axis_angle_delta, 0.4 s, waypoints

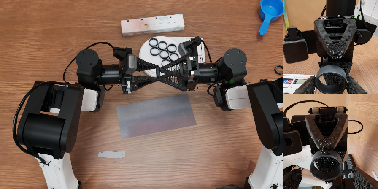R 337 -5 169, 0 100 -1, -3 -1 -100, 49. L 342 14 166, 0 -100 0, -100 0 0, 30. Camera 21 46 901, 33 1 -94, -2 -100 -1

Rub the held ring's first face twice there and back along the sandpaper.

right position: -0.2 -0.9 -0.1; rotation: -0.20 -0.72 -0.66 0.5; gripper: 5.0
left position: -0.1 1.2 0.0; rotation: 0.10 0.88 0.46 1.6; gripper: 0.0
